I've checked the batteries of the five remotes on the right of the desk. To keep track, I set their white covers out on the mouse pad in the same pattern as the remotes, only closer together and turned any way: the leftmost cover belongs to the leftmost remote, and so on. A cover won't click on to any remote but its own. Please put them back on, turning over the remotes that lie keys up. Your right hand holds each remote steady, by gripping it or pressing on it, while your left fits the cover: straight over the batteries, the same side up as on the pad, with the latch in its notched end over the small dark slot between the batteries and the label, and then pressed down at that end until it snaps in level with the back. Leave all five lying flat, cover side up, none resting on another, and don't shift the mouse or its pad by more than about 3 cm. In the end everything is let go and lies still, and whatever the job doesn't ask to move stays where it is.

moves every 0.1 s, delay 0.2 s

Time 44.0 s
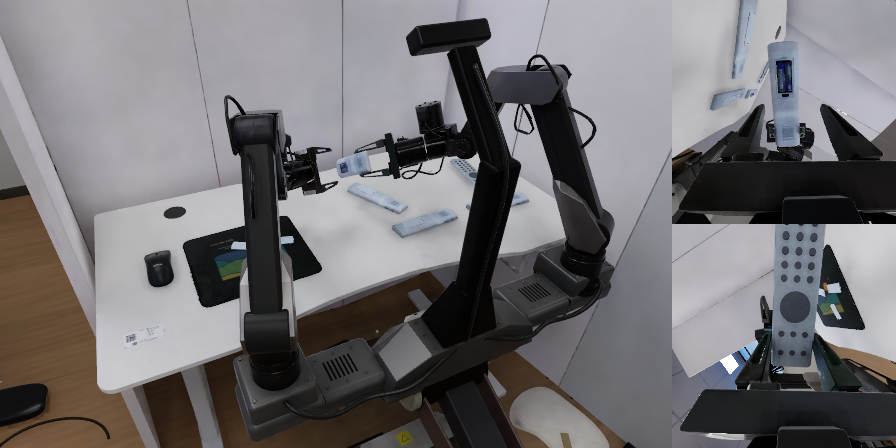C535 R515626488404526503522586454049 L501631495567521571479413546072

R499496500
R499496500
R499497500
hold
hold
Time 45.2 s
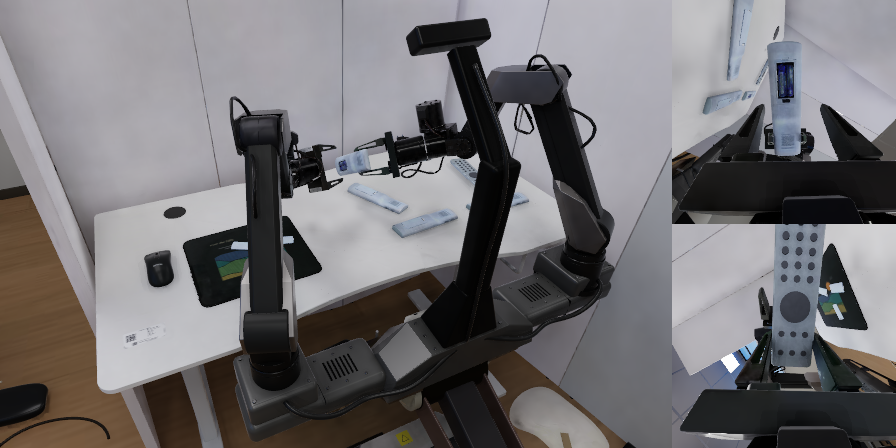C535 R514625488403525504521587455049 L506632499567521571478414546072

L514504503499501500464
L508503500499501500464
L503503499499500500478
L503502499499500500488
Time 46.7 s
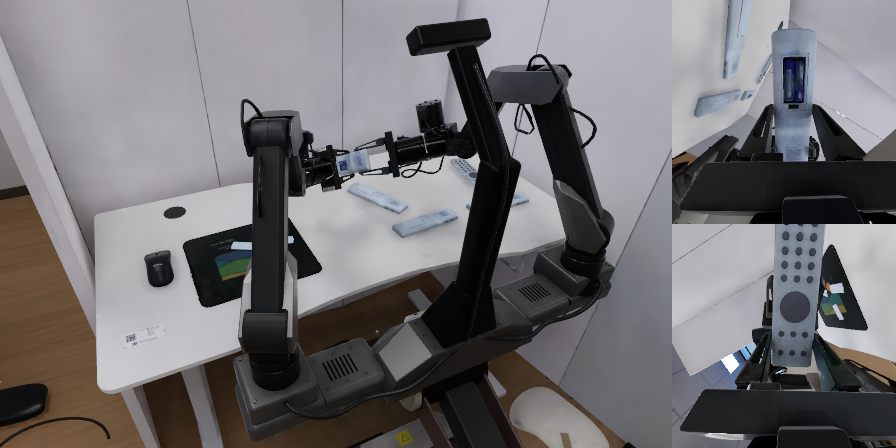C535 R514625488403525504521587454049 L512633501567522570478415548049

R500500500500500500514
R501502502 L496498501
R501502502 L496497501
R501502502 L497497501
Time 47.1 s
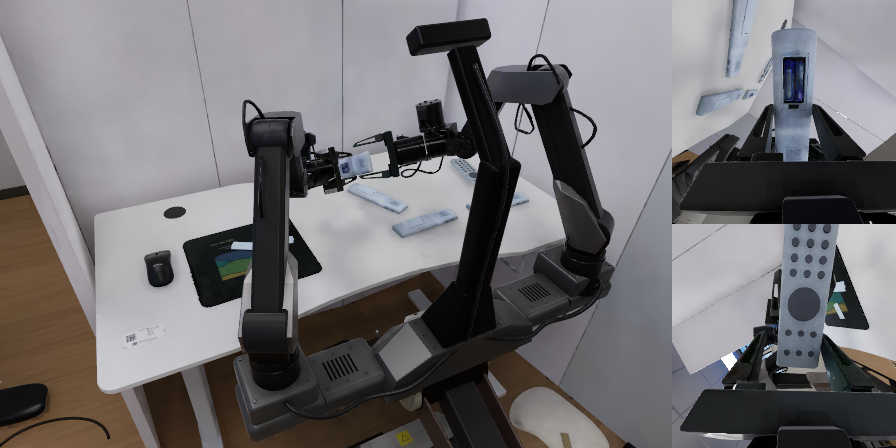C535 R514624487403524503520587455067 L513635501568523569478416550049

R501502501 L498497500
R508500502 L498498500
R515499504 L498498500
R529501505503499497500 L499501497500501504490
R539504504507498495500 L499504494498501508490
R537511498516492486500 L500510487495502516490
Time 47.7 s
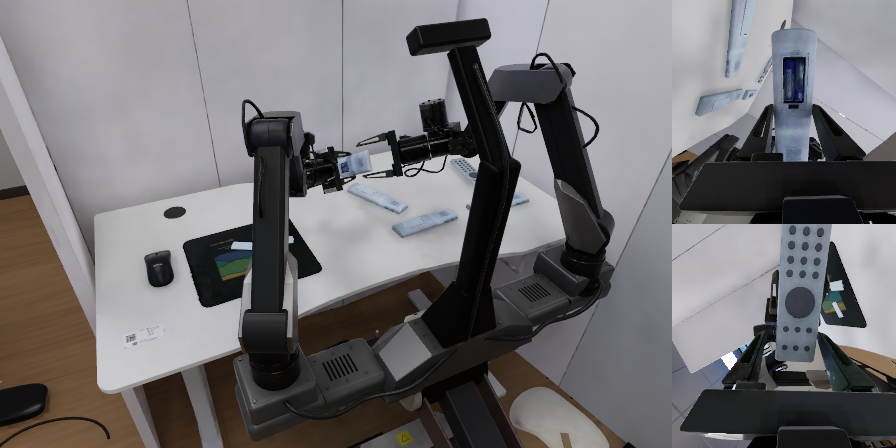C535 R521624488403526502523588459067 L512635500568526569482415550049

R531517493524487477500 L501514481493503523490
R526518488526485475500 L503515474491504529490
R524517488528486476500 L504516470490505534490
R523520485527485475500 L505516468489506536490
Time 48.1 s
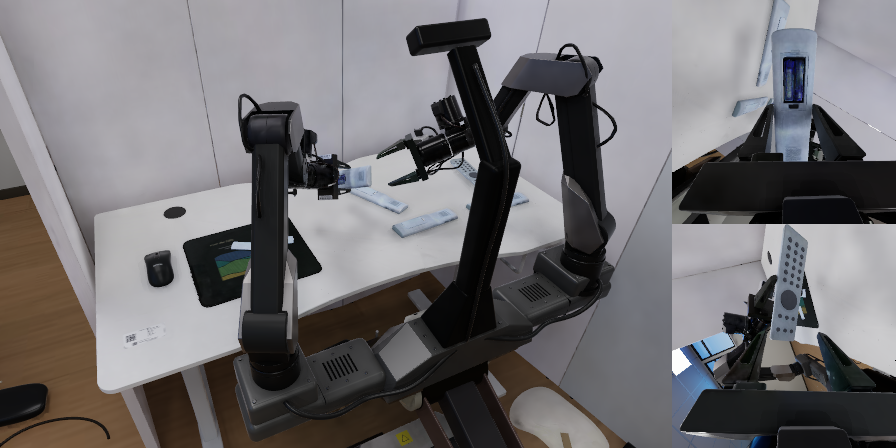C535 R532631486413550499550586492067 L510643493557552564508420559049

R522520482527484475500 L507517467489506536490
R522520482528484475500 L508519467488506536490
R523521481527484475500 L509522466487507536490
R521520481525484476500 L509523468488508535490
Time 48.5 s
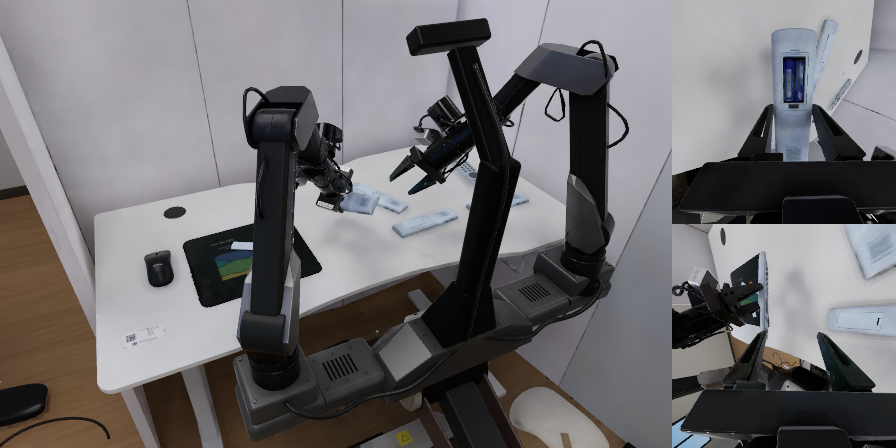C535 R542640481436576511573557536067 L509652481522584550547446570049

R521520482523485477500 L509526468488507533490
R517516484519488482500 L508526473488506528490
R514514486515490485500 L508525479489505524490
R509510491510493490500 L506523486493504517490
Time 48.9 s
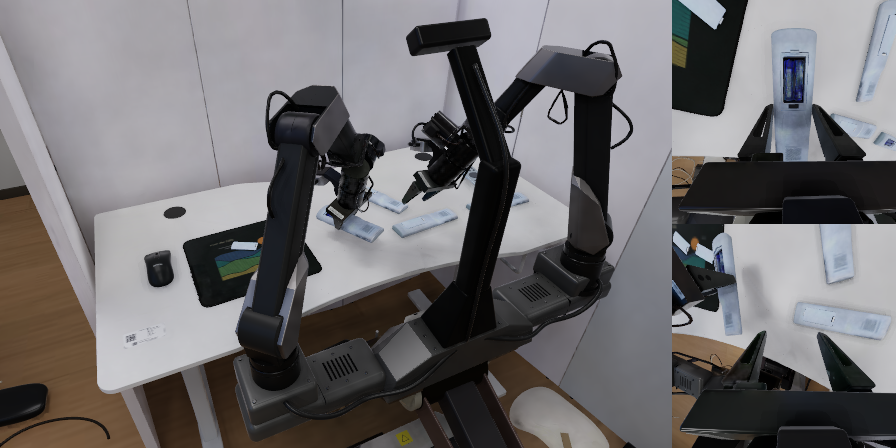C535 R550647476459586530575513565067 L509659470481592535569487572049

R506508493507495493500 L505523489495503511490
R503504497504497496500 L502523491497502506490
R501502498 L501523493498501502490
L501521494
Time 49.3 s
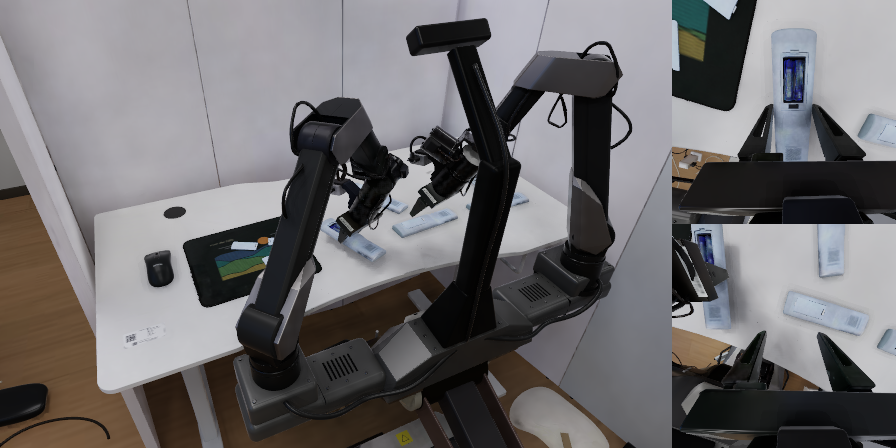C535 R552649474464586535571501570067 L510667467470590531571499570049

L500518496
L500512497
L500507497
L500504497
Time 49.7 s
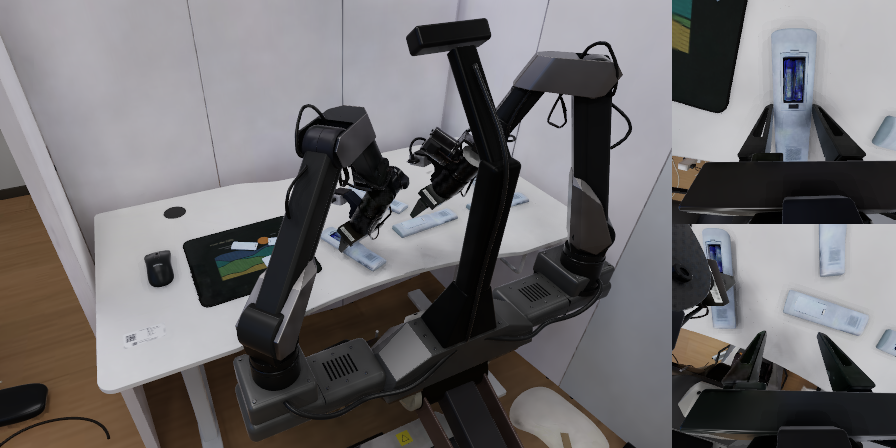C535 R552649474464586535571501570067 L510671466470590531571499570049

L500503498
L500502498
L500502498
L500502498
L500502499
L500502499
hold
L500501499499500500524
L500501499499500500524
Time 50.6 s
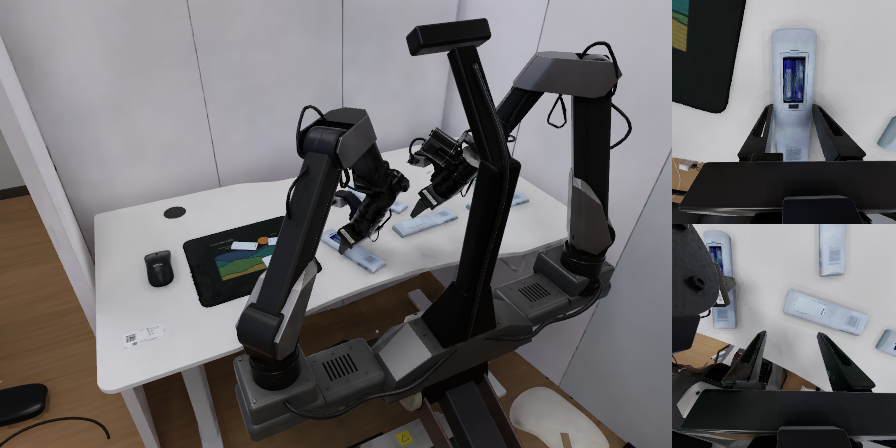C535 R552649474464586535571501570067 L510671466470590531571500570049

L500500501500500501517
L500498501
L500498501
L500498501
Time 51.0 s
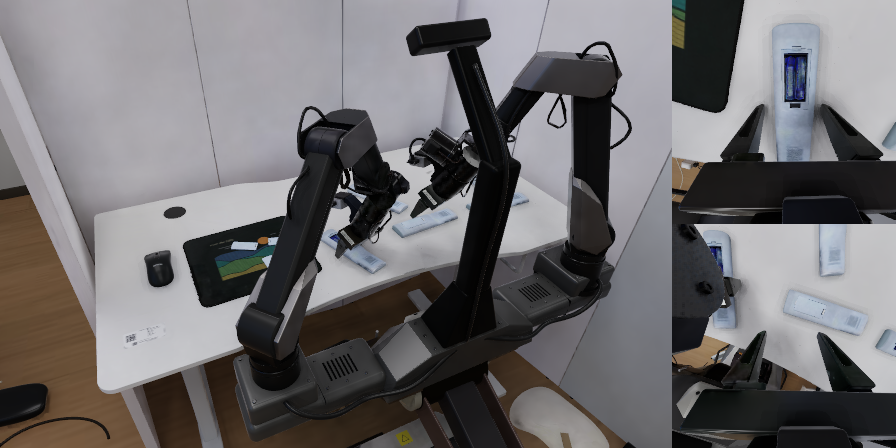C535 R552649474464586535571501570067 L510672465469590530572501570072

L500498501
L500491501
L500485500
L497472502
L494462503501499498500
R493503496 L475471506499490494500
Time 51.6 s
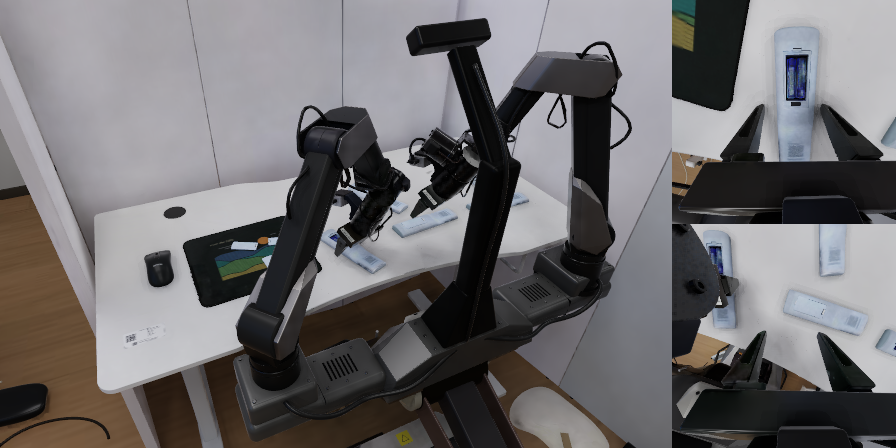C535 R552649474464586535571501570067 L510669464468590529572503569072

R486505492 L457485507496483491500
R471511482 L433496508493476490500
R458514476 L424501508493473489500
R448519470 L419501509494472489478
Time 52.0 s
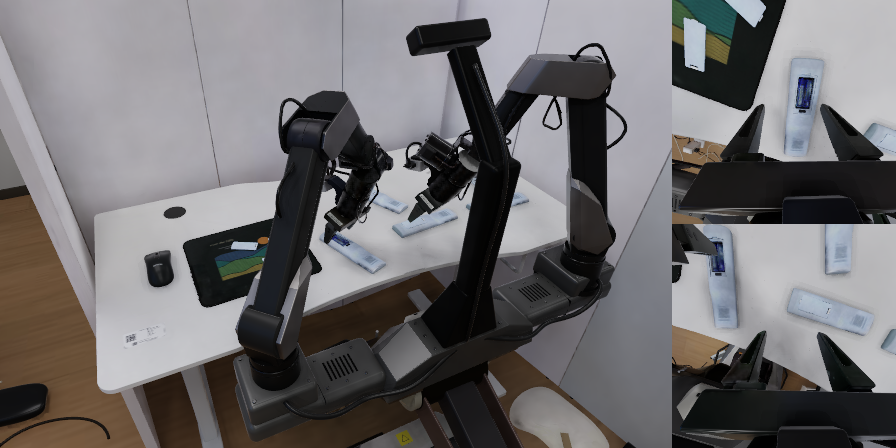C535 R545652469464586536572501569067 L494662466476596516557501582072

R445521468 L419502509495472488478
R451518472 L423503508496474488488
R460515476 L428505505496476489500
R474510485 L441506503497481491500
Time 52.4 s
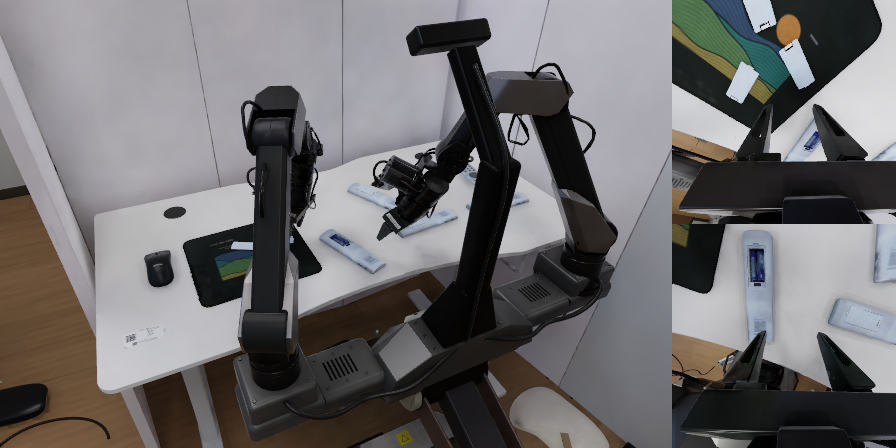C535 R528659459465587535571500570067 L470662469488599505529498596051

R481506490 L451506503498484493500
R491502496 L466506501498489495500
R496499499 L477505500499493497500
L488504499499496498500
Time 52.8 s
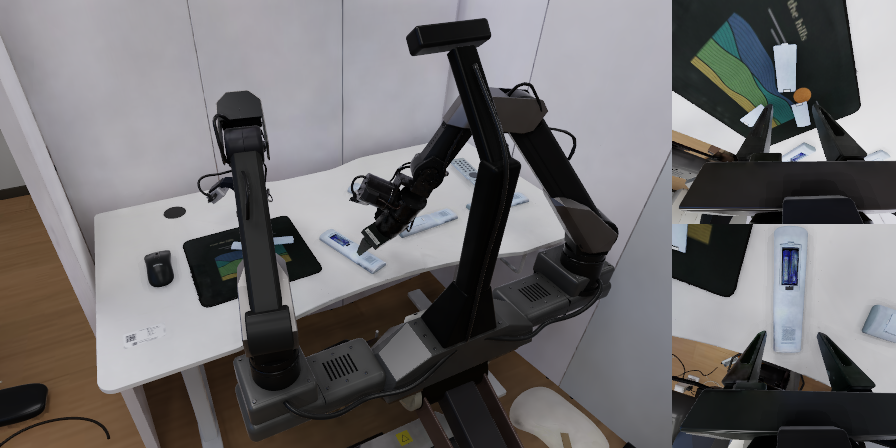C535 R520662455464587535571500571067 L451663471498600501508499600051

L495502499
L498501500
hold
L499501499
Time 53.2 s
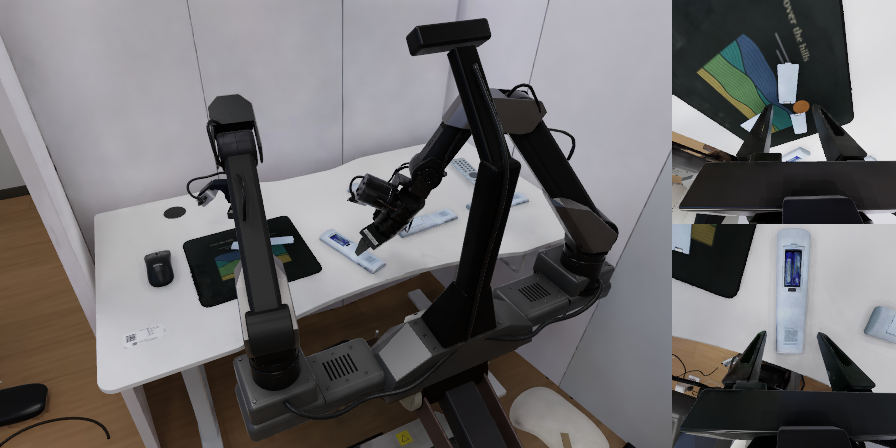C535 R520662455464587535571500571067 L449663471499600501506499600051

L499502499
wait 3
R499507500 L499505498
R499514500 L499511497
R499520500 L499515496
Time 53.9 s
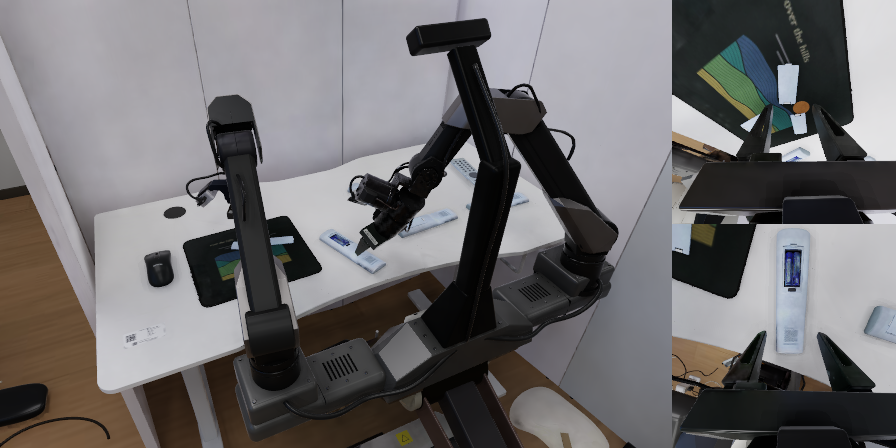C535 R520662455464587535571501570067 L449664470500600500505500600051

R500523500 L499517496
R501520500 L499516496
R501517501 L500515497
R501510502 L500513499
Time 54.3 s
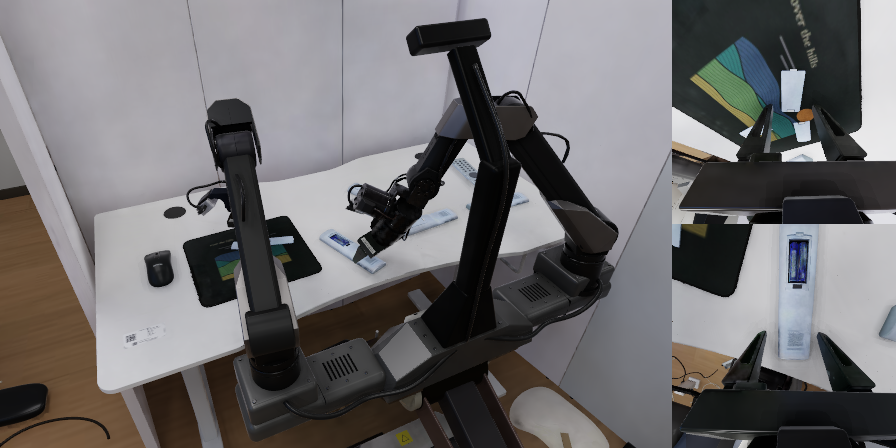C535 R519669454464586535571501570067 L449669469500600500505500600051

R501505502 L500511500
R500501501500501500469 L500507500500501500470
R500501501500501500469 L500504500500501500470
R500501501500500500481 L500504501500501500482
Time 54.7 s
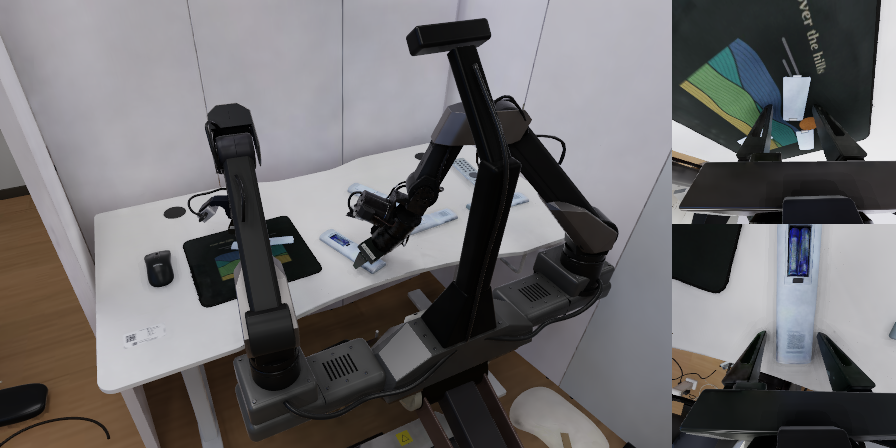C535 R519671454464586535571501570056 L449673469500600500505500600040

R500501500500500500488 L501504500500501500495
R500501500500500500488 L501503500500501500495
R500501501500500500488 L501503500500500500495
L501503500500500500505
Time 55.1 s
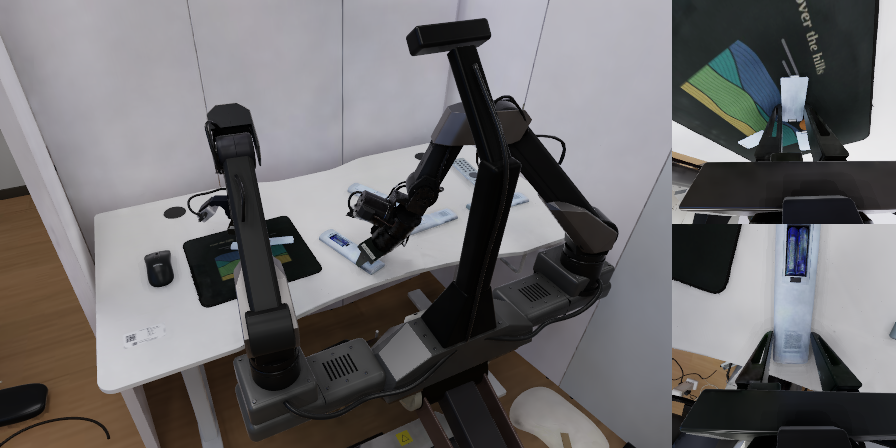C535 R519671454464586535571501570049 L448673469499600501506499600027

L501503500
L501503500
L501503500
L501503500
L501503500
L501503500
L501503500
L501497500
L501490500
L512481499500505499500
L523472499500510498500
L544475498501519497500
L560481498502525497500
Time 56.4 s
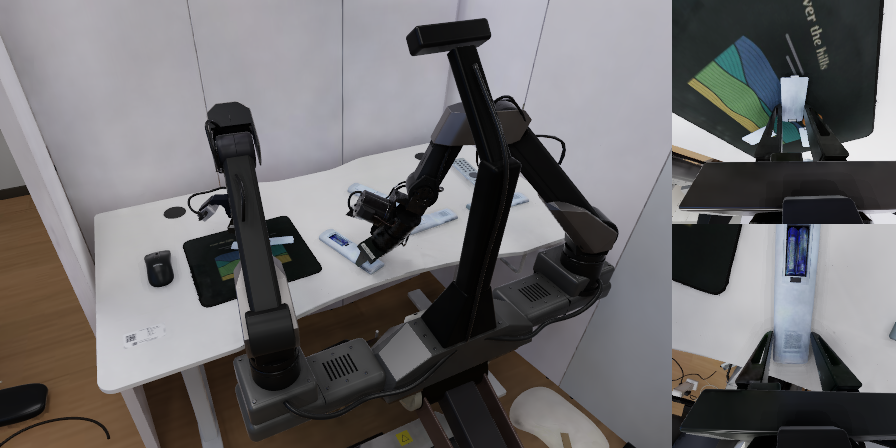C535 R519671455464586536571501570049 L452669467501600498511502599027

L571487494500529496500
L573488494500530496500
L567489494499527496500
L561490493498524496500
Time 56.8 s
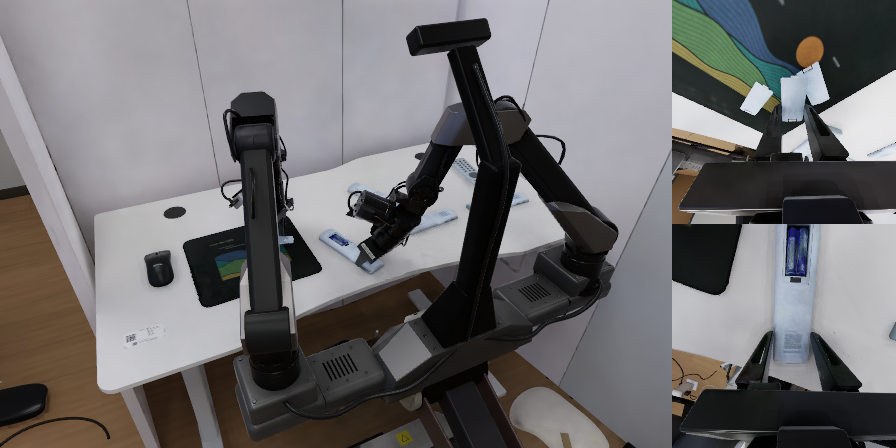C535 R519671455464586536571501570049 L475665466506600497545500589027

L549492495499520497500
L541494497500517498500
L529496496499512499500
L521497498499508499500
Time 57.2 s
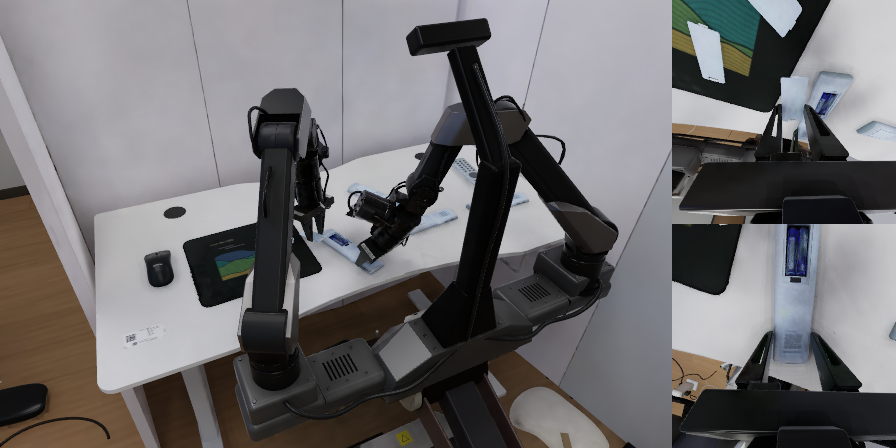C535 R519671455464586536571501570049 L494662464508599493567499574027

L511498499500504500500
L505498500
L502498500
L501498500
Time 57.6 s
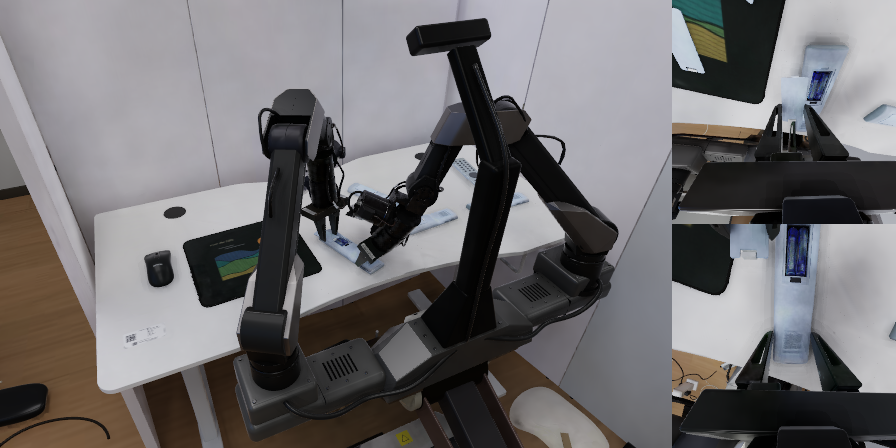C535 R519671455464586536571501570049 L499662463509599492572499569027

L501498500
L501498500
L501498500
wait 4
L504502503
L508504507
L515509512500501500500
L518514513
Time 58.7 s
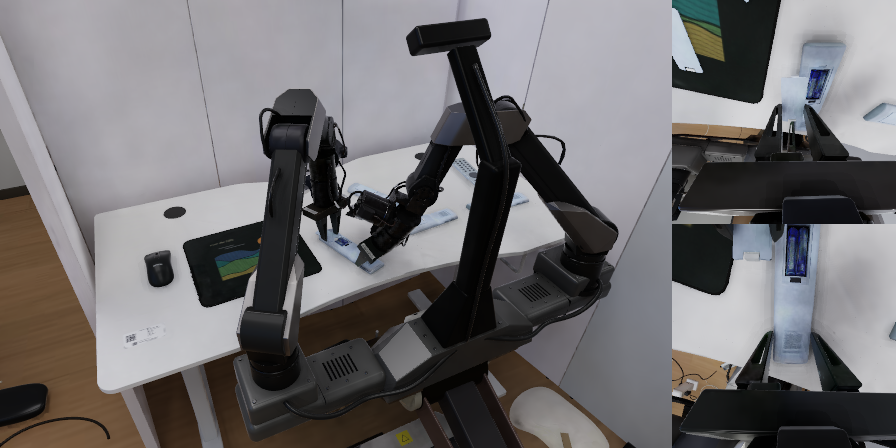C535 R519671455464586536571501570049 L501661465509599493573498569027

L516516510
L510515506498501500500
L505513502
L502512501
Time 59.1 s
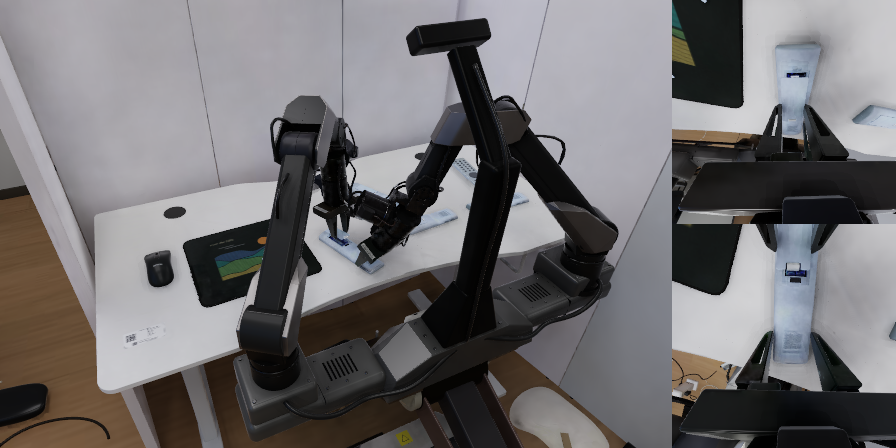C535 R519671455464586536571501570049 L506665469509599493574499568027

L501510500
L501510499
L500507499
L500504498
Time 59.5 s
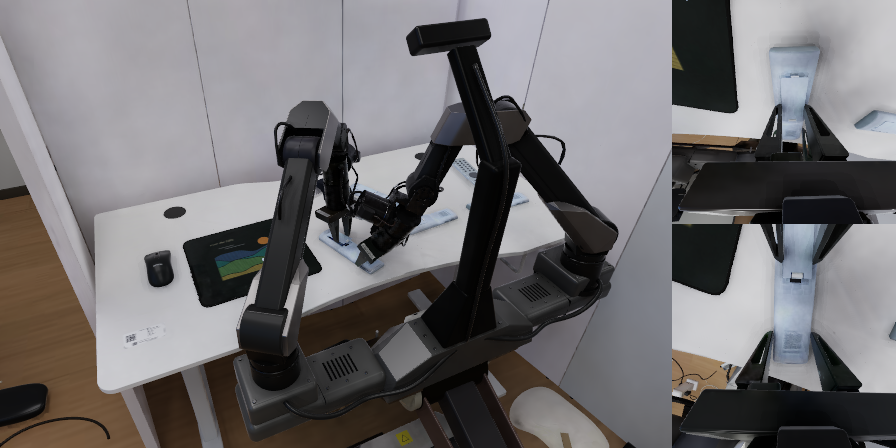C535 R519671455464586536571501570049 L506668470509599493574499568027

L500503499
L500502500
hold
L500502499
hold
hold
L501501501
L501500501
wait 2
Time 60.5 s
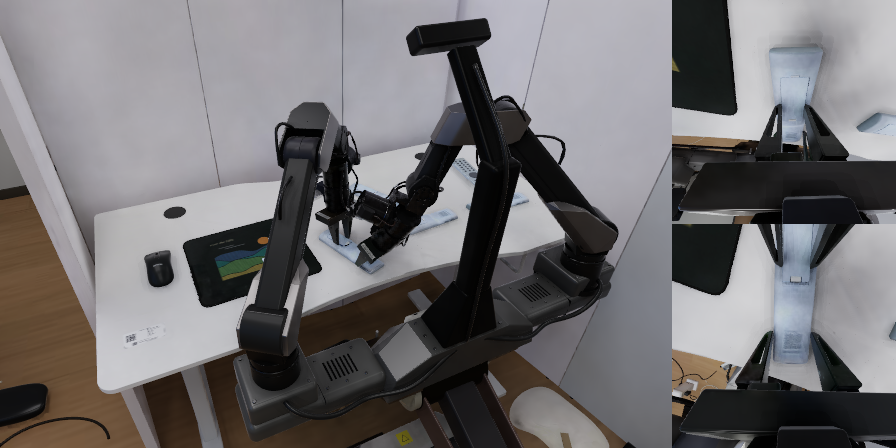C535 R519671455464586536571501570049 L506669469508599492574499568027

hold
hold
L501501500500500500514
L501501500500500500509
L500495499
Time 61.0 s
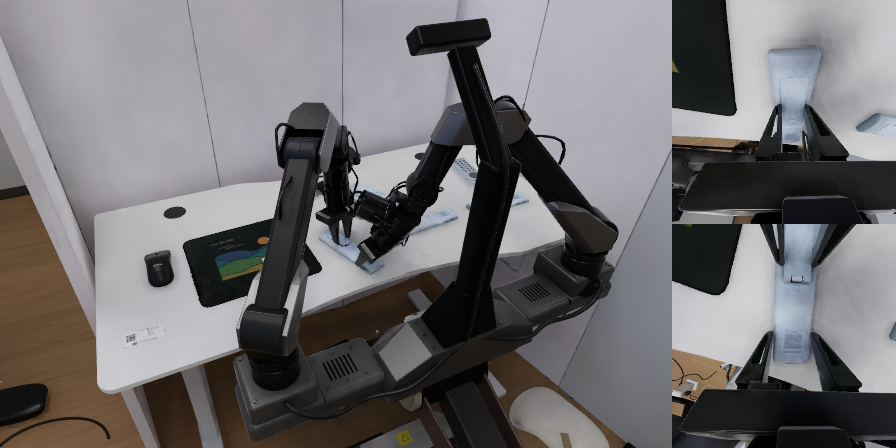C535 R519671455464586536571501570049 L506669469508599492574499568031

L500489500
L501488500
L502490499
L503492497498500497471
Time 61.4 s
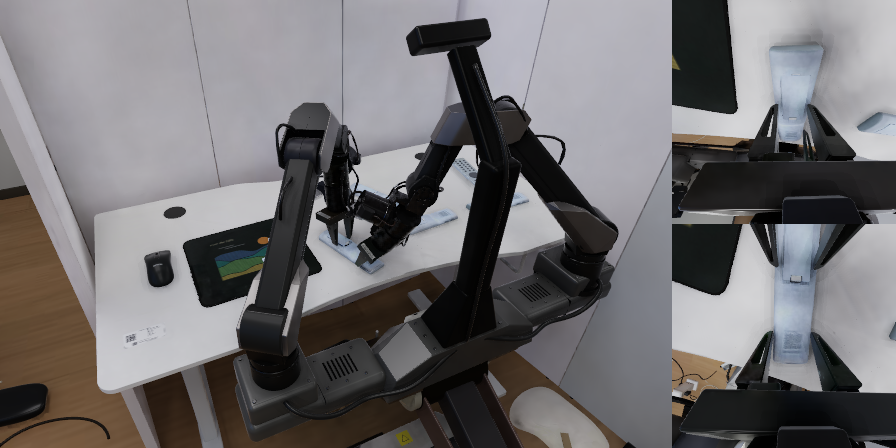C535 R519671455464586536571501570049 L506668469508599491574500568036

L503493496495499495471
L501497499496499496484
L498503501
L497506500
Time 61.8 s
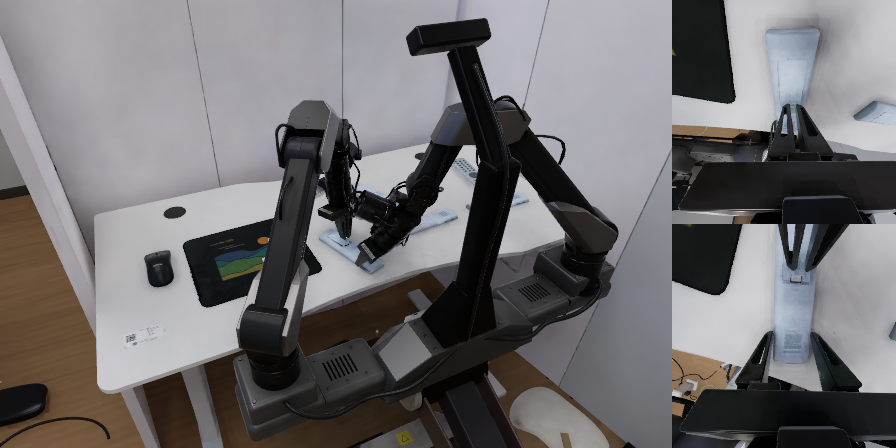C535 R519671455464586536571501570049 L509665468513598487573499568005

L498507500
L498507500
L498508500
L497507500
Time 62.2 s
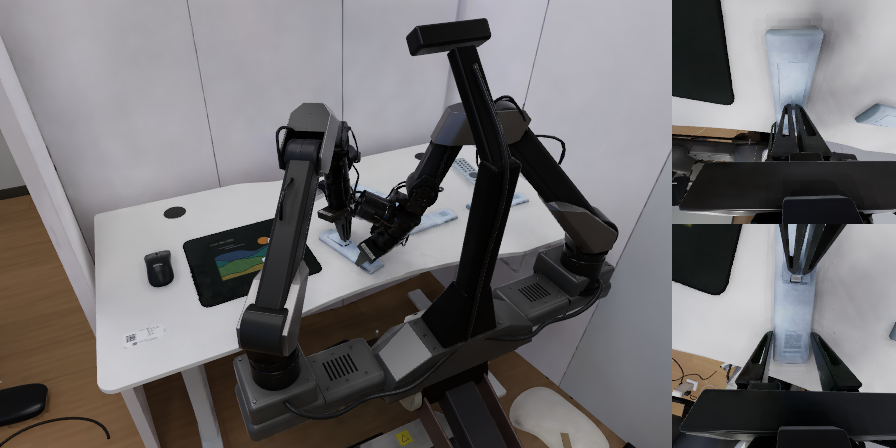C535 R519671455464586536571501570049 L509667468513598486573500568005

L497508500
L497507500
L497506499
L497506499
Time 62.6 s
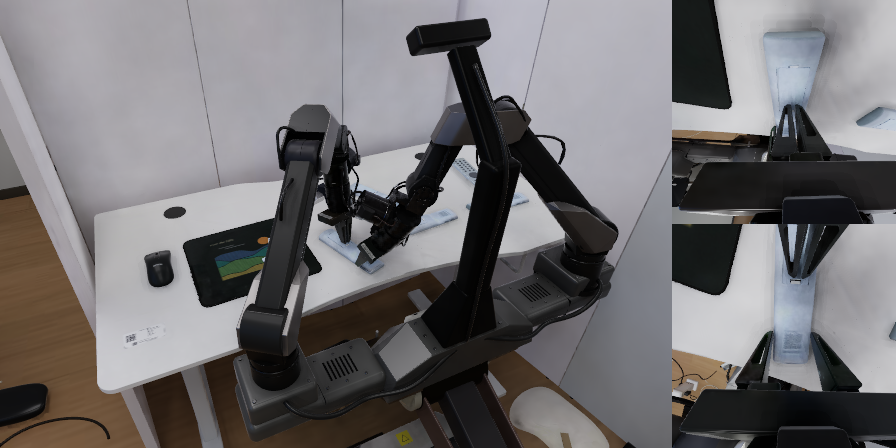C535 R519671455464586536571501570049 L509669468514598487573499568005

L497505499
L497505499
L497505499
L497505499
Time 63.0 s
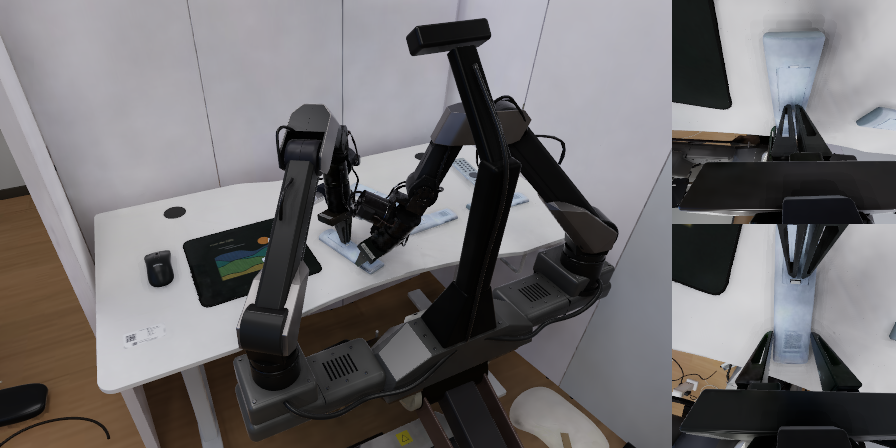C535 R519671455464586536571501570049 L509669468514598487573499568005

L497505499
L497505499
L497505499
L497498500
L496491501
L494476506503498497540
L493464512506496493540
R503493499 L491459521515490483540
R506487499 L491460529523485474534
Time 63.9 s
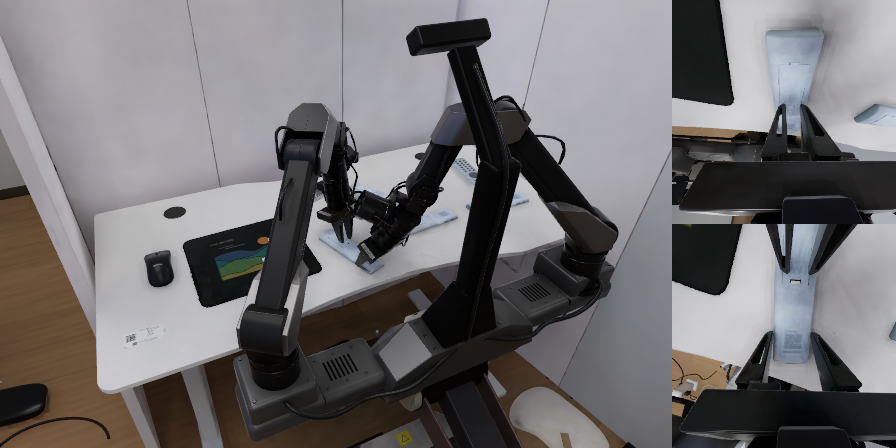C535 R519671455464586536571501570049 L508663469518598488572496570038

R515476507499501500490 L485460529525481471522
R521467516500502501490 L484458528525480471509
R527472538500505503490 L484459527525481471500
R532484554500508503490 L485462526525482471500
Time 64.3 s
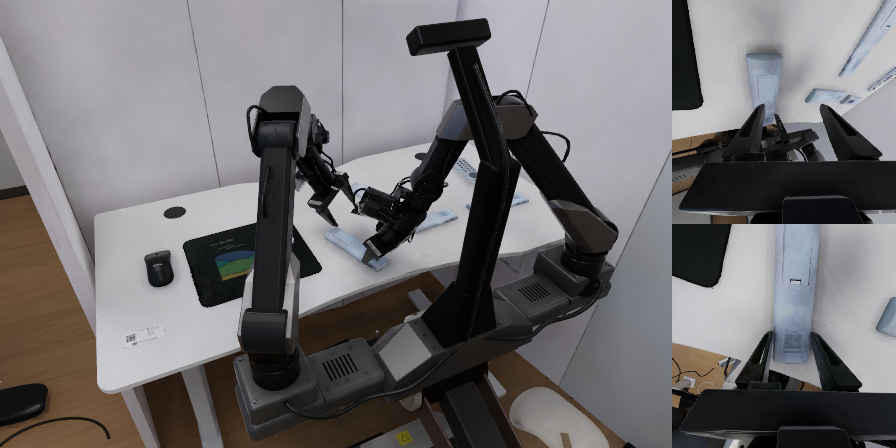C535 R526666457467588535572499570049 L507650480554581524544449574072

R538494565500510502490 L484466523522483474500
R539495565501509502490 L486470521521484476500
R538493566501510502490 L489476517518487480500
R537493566501510502490 L492481513515490483500
